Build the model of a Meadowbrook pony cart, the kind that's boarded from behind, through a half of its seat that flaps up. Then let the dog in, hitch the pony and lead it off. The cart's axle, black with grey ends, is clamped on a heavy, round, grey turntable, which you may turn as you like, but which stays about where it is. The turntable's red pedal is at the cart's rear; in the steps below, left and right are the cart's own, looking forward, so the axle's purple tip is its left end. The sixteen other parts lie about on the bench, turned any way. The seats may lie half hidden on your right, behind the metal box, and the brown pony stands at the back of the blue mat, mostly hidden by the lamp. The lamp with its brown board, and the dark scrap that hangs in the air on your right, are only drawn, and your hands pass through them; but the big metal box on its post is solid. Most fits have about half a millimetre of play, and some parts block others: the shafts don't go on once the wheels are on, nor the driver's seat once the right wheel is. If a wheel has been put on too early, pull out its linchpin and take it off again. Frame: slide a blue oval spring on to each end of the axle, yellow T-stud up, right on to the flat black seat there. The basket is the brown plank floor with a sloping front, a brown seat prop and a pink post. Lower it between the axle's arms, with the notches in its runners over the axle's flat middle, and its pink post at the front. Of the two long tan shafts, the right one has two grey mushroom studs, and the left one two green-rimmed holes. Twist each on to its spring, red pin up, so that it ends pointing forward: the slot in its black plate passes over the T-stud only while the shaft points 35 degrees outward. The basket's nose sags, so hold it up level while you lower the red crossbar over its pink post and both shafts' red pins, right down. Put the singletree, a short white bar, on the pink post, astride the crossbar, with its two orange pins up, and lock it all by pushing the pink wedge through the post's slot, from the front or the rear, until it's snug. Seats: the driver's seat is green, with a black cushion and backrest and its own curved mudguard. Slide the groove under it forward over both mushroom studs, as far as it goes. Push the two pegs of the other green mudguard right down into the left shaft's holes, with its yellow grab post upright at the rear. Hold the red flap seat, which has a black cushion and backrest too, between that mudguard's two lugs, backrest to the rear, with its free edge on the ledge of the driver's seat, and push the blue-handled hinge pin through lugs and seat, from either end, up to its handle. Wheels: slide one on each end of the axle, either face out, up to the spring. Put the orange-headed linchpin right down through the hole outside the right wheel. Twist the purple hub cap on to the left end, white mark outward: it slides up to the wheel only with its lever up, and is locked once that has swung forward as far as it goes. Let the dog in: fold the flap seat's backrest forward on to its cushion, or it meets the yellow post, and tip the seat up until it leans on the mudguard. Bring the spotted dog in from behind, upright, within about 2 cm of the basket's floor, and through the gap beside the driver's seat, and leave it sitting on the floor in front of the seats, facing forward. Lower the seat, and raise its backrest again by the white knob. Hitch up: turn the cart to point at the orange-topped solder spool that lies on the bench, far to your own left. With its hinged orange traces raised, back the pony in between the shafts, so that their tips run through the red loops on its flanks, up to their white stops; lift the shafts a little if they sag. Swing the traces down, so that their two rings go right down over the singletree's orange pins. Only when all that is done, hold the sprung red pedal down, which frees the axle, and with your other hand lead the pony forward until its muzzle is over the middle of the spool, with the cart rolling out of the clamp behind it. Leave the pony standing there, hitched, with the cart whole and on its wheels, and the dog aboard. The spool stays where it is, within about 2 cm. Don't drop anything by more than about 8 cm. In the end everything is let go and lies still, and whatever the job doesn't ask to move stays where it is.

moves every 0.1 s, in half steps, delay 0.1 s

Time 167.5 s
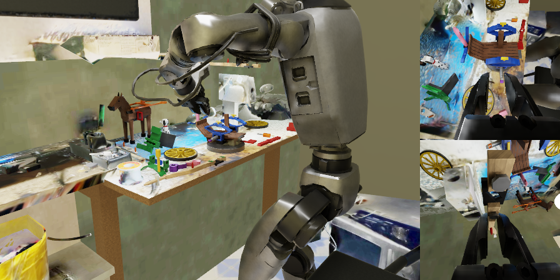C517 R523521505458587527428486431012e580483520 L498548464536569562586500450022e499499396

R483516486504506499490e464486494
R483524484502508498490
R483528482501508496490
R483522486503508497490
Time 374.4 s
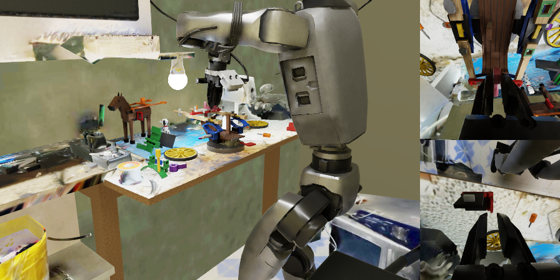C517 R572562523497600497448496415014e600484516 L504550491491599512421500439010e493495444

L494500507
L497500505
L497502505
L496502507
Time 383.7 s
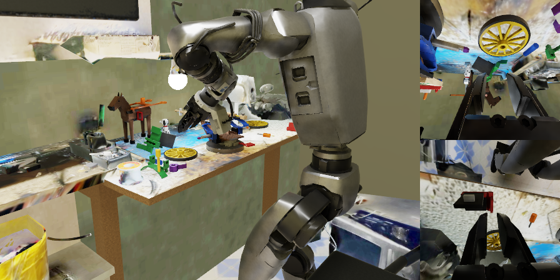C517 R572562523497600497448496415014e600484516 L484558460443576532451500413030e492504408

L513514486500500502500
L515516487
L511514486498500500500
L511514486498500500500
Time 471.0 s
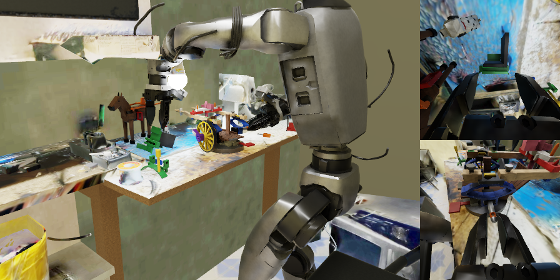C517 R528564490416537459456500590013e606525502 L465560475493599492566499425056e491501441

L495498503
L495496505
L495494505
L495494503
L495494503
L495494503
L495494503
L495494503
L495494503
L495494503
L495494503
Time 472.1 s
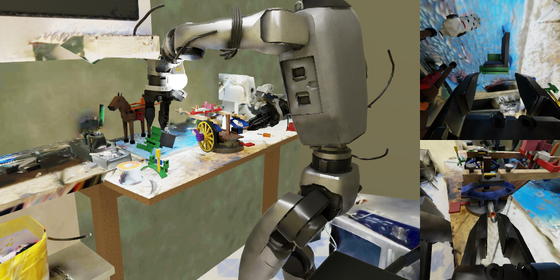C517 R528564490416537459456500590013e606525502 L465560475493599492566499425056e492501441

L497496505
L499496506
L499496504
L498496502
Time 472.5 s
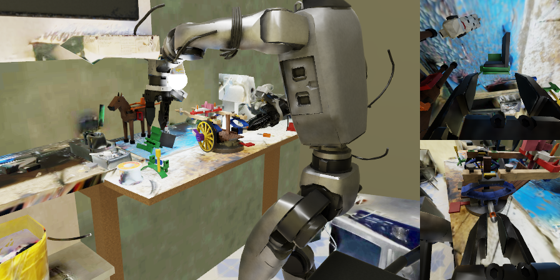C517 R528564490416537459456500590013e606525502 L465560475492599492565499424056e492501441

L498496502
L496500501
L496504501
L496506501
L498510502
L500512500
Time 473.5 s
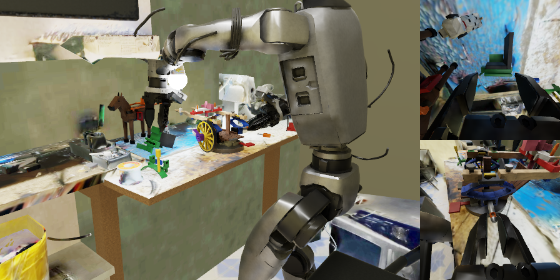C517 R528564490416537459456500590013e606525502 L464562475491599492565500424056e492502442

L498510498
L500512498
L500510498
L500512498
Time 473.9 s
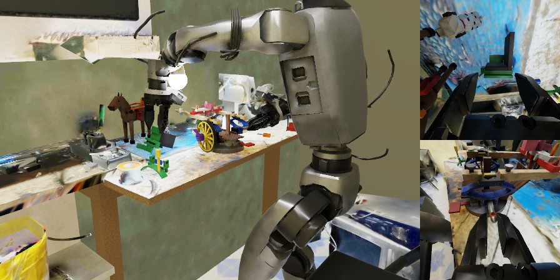C517 R528564490416537459456500590013e606525502 L464563475491599492566500425056e492503442

L500510500
L500510500
L498506498
L498504498
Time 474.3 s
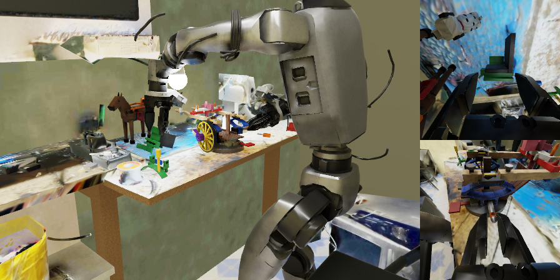C517 R528564490416537459456500590013e606525502 L464564475491599492566500424056e492504442

L498504498
L498504498
L500504498
L500504498
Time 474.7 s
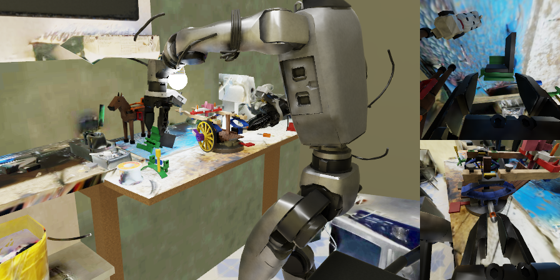C517 R528564490416537459456500590013e606525502 L464564475491599492566500425056e492504442

L500504498
L500504498
L500504498
L500504498
L500504498
L500504498
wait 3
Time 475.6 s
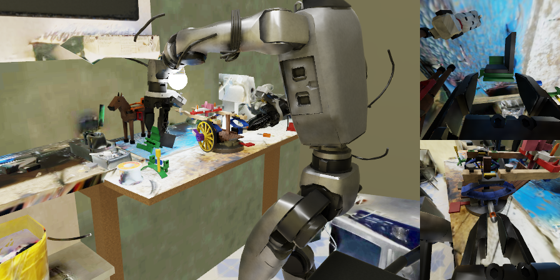C517 R528564490416537459456500590013e606525502 L464565475491599492566500425056e492504442

L500500500500498500460
L500500500500500500460
L500500500500500500460
L502500500500500500460
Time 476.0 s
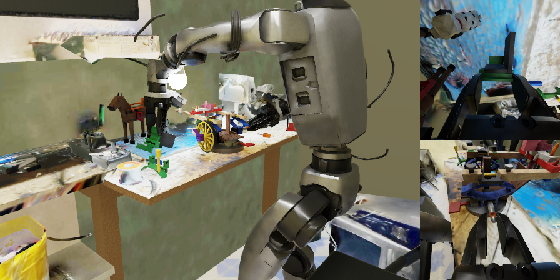C517 R528564490416537459456500590013e606525502 L464565475491599492566500425040e492504442

L500500500500500500460
L502500500500500500460
hold
hold
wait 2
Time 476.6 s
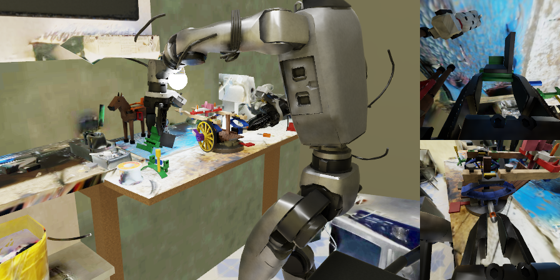C517 R528564490416537459456500590013e606525502 L464565475491599492566500425040e492503442

L500488500
L498476498500504500490
L500466500
L500462502502506500490
L500474500502520500490
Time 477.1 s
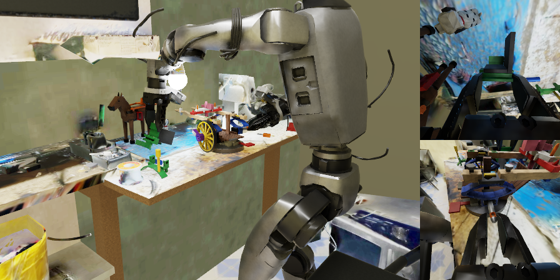C517 R528564490416537459456500590013e606525502 L463561475491599492565500424040e492502441

L499484496500534500490
L497492493500542500490
L499492496502546500490
L499494496502546500490
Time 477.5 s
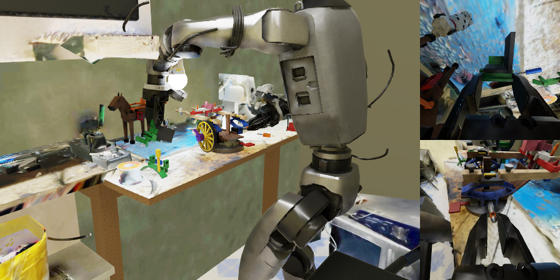C517 R528564490416537459456500590013e606525502 L463559473490599494548500412040e490500437

L498494498502548500490
L500494498502548500490
L498494498502546500490
L497494495502546500490
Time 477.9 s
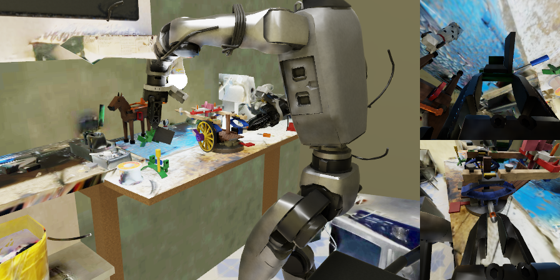C517 R528564490416537459456500590013e606525502 L463559471489599497525500403040e489499434

L498494498502546498490
L497494497502530500490
L497494497502528500490
L495494497504528501490
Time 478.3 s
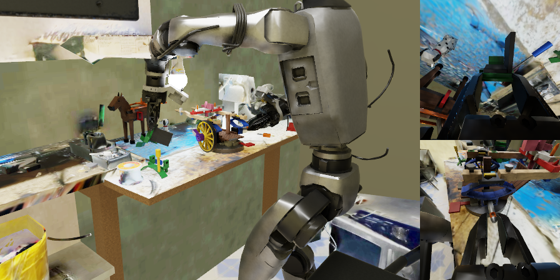C517 R528564490416537459456500590013e606525502 L463559470489599500502500400040e489498433

L497494497502526500490
L497496497502526500490
L497498497502526500490
L497498497502528500490
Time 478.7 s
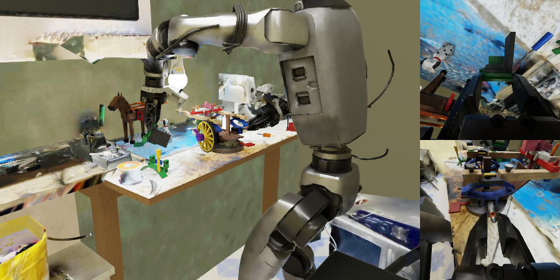C517 R528564490416537459456500590013e606525502 L463559469489599502486501401040e489498432

L498498500502518500490
L500498502502514500490
L500500502502512500490
L498502502502514500490
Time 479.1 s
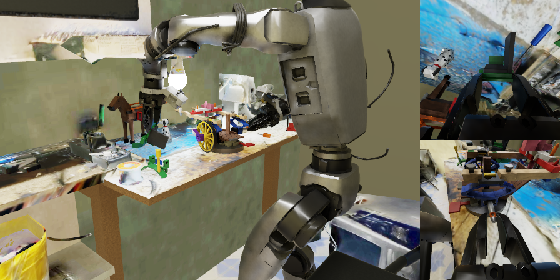C517 R528564490416537459456500590013e606525502 L463560469489599504474501403040e489498433

L500504502500514500490
L500504500500514498490
L500504498500514498490
L498504498500510500490
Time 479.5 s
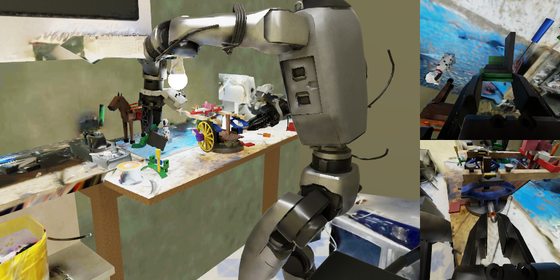C517 R528564490416537459456500590013e606525502 L463561469490599505466501406040e489499434

hold
hold
hold
hold
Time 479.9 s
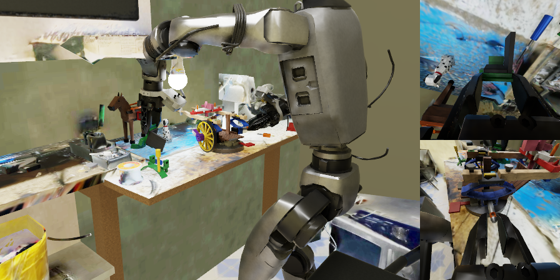C517 R528564490416537459456500590013e606525502 L462561469490599505463501407040e489499434

hold
L500502500
L500504500
L500506500
L500508500
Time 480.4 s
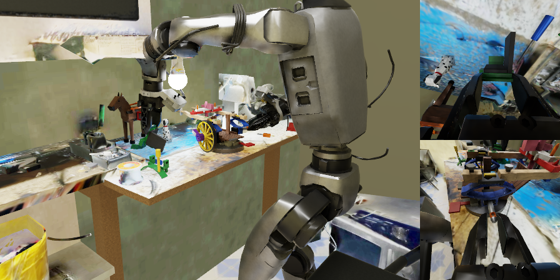C517 R528564490416537459456500590013e606525502 L462562469490599506463501407040e489499434

L500508498
L500508498
L498508498
L500510500
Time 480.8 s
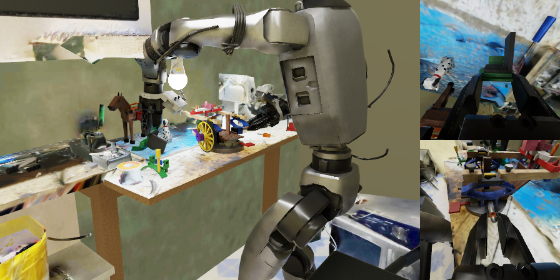C517 R528564490416537459456500590013e606525502 L463563469490599505463502407040e490500434

L500508500
L498508500
L496504499
L497502497
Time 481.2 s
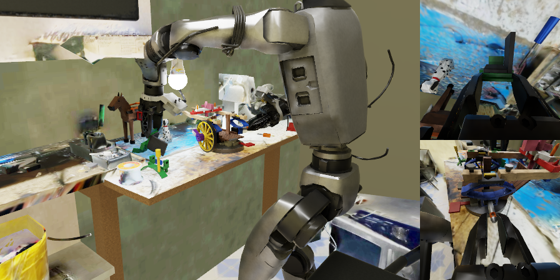C517 R528564490416537459456500590013e606525502 L463564469490599506463502407040e490500435

hold
hold
hold
L500500498500500500514
L500502498500500500514
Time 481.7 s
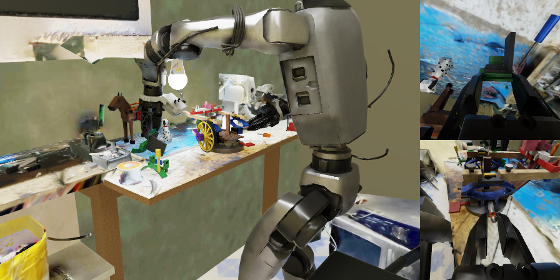C517 R528564490416537459456500590013e606525502 L462564469490599506463501407041e490501435

L500502500500500500513
hold
hold
hold
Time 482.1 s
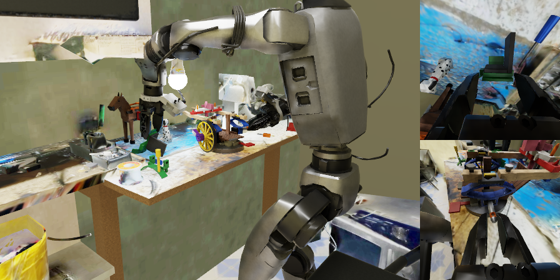C517 R528564490416537459456500590013e606525502 L463564469490599506463502407053e490500434

hold
L500488498
L502476498
L504466501
L505474507
L505474507
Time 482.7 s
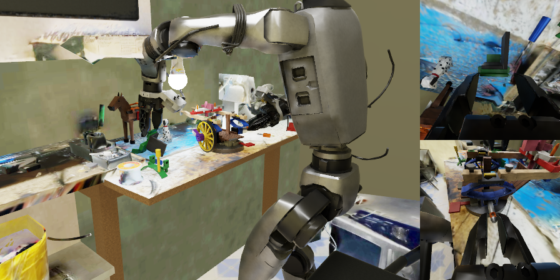C517 R528564490416537459456500590013e606525502 L462561468490599505463501407053e489499433

L505468505
L505460505
L505472507
L505486507
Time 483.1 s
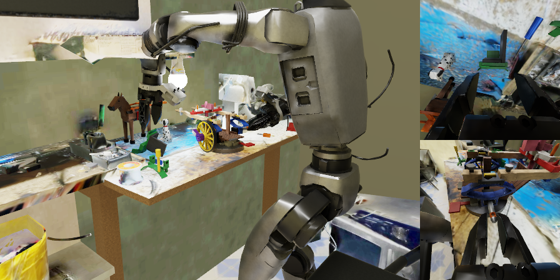C517 R528564490416537459456500590013e606525502 L462557467489599505464501407053e489496432

L505492507
L503494507
L503494507
L502494509
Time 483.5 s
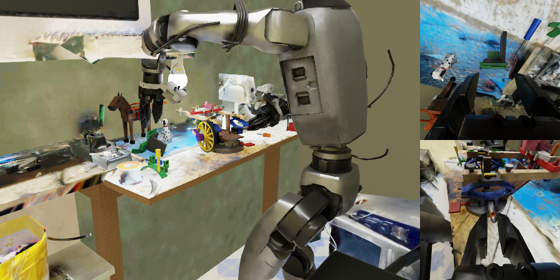C517 R528564490416537459456500590013e606525502 L463556467490599504463500407053e489496432

L501492506
L501492506
L501494506
L500492508
L500492508
L501494506
L500494508
L500494508
L506498501503502503466
L509504496503502507466
L514508493502504509479
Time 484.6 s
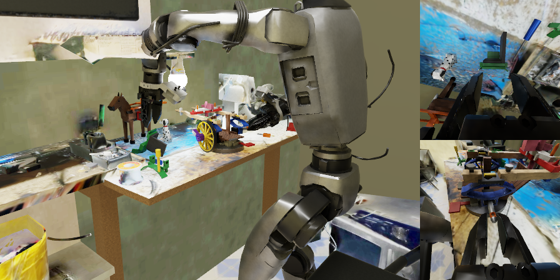C517 R528564490416537459456500590013e606525502 L463556467489599505463500407033e489496431

L515510495500504510500
L515508495500504508500
L513508497500504508500
L511506496501504506500
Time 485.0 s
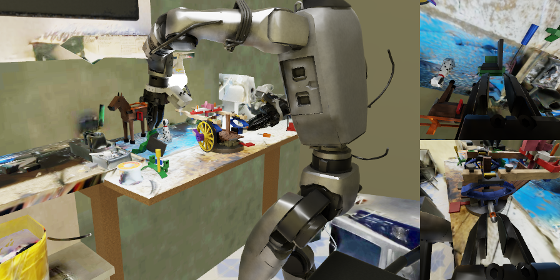C517 R528564490416537459456500590013e606525502 L465559465484599505462499408020e489495425

L509506496501504506500
L509504498
L506504499505500507500
L506502499506500510500
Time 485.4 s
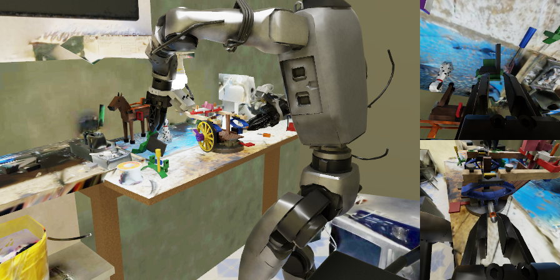C517 R528564490416537459456500590013e606525502 L466560464481598505461497408020e489495423

L507502497508500512500
L508500502508502512500
L507500504508500510500
L507500506506500510500
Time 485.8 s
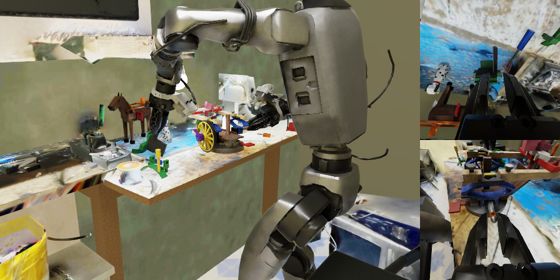C517 R528564490416537459456500590013e606525502 L467561462475597507462497408020e489495420

L505500503506500510500
L505500503507502508500
L504498501509500508500
L506498501508500510500
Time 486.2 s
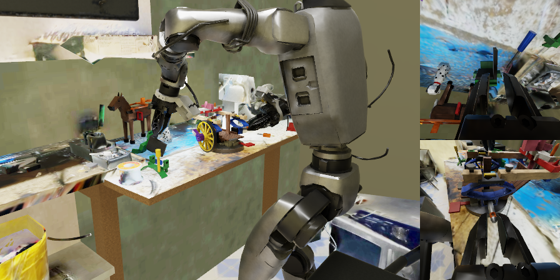C517 R528564490416537459456500590013e606525502 L468561462470595510462498407020e489496417

L505498503510500512500
L507498504510500512500
L505498503509500514500
L506498501510500512500
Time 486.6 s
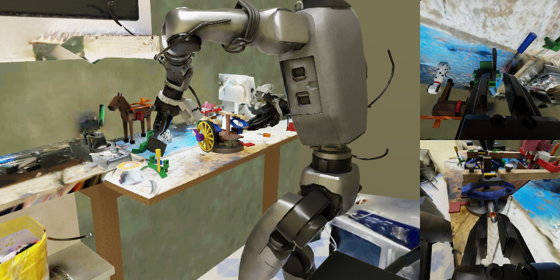C517 R528564490416537459456500590013e606525502 L469562461464592514464499407020e490496415

L505498503506500510500
L503498503503500505500
L503498505
L503498503
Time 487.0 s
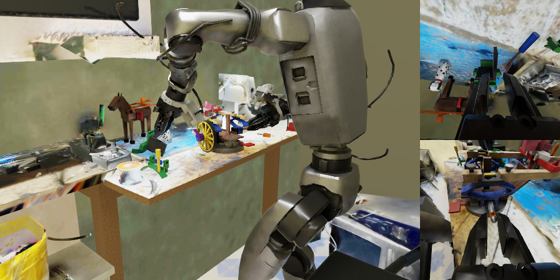C517 R528564490416537459456500590013e606525502 L469562461460590516464500407020e490497414

L503498503
L503500503
L503500503
L503498503
L503498503
L503498503
L503498503
L503500503
L503498503
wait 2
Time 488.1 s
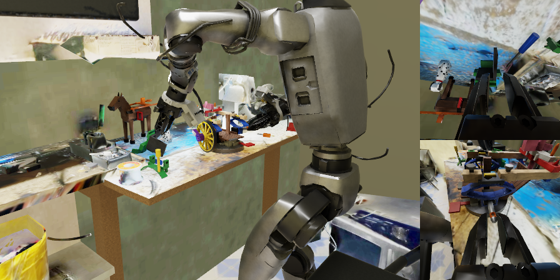C517 R528564490416537459456500590013e606525502 L469562461460590516464500407020e490497414

hold
hold
hold
hold
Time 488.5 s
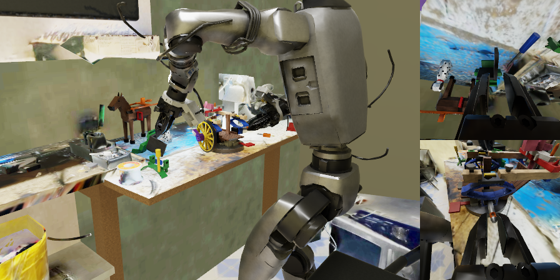C517 R528564490416537459456500590013e606525502 L469561462460590516463501407020e490497414

hold
L500508500
L498514500
L496518501
L495518503
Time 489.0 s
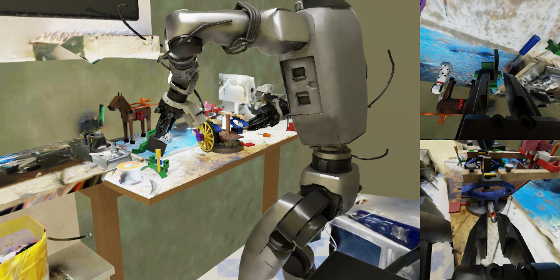C517 R528564490416537459456500590013e606525502 L470563462461590516463501407020e490498414

L494518501
L494516499
L494512499
L496510499
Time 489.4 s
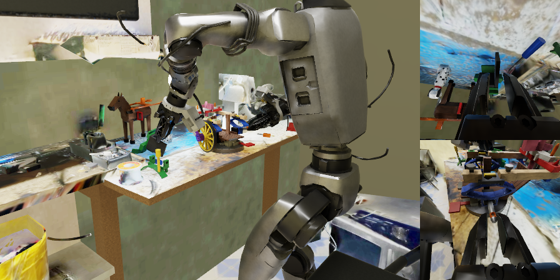C517 R528564490416537459456500590013e606525502 L469565462460590516463501407020e490499415

L496512501
L496512499
L496510499
L496510499
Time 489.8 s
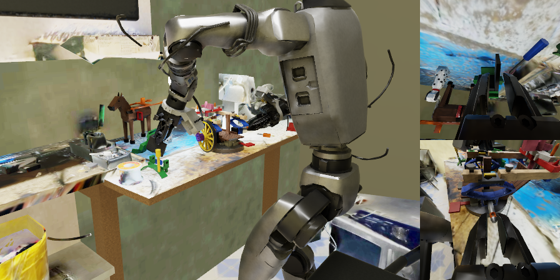C517 R528564490416537459456500590013e606525502 L469567462460590516463501407020e490500416

L496510501
L496508499
L496508499
L498508500
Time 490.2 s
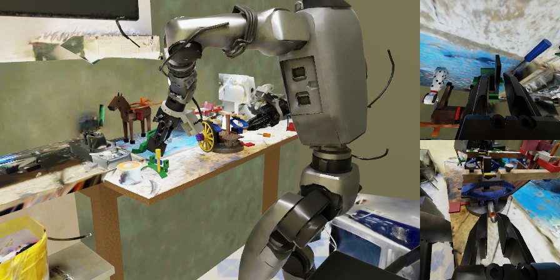C517 R528564490416537459456500590013e606525502 L468568462460590516463501407020e489501416

L496510499
L496510499
L496510499
L496510499
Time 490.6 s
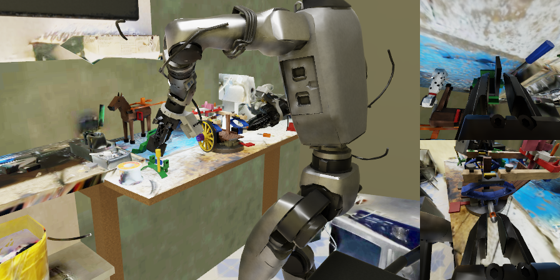C517 R528564490416537459456500590013e606525502 L468569462460590516463501407020e489501417

L496508499
L496506499
L498504498
L498504498
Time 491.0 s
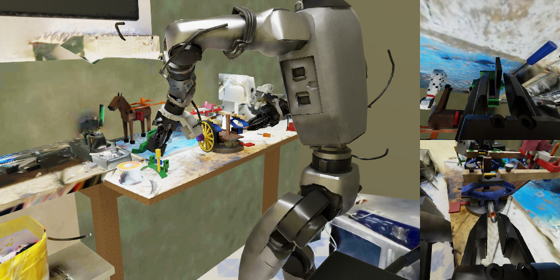C517 R528564490416537459456500590013e606525502 L467570462460590516463501407020e489502417

hold
hold
L500502498498500502479
L500502498498500502479
L500502498500500502491
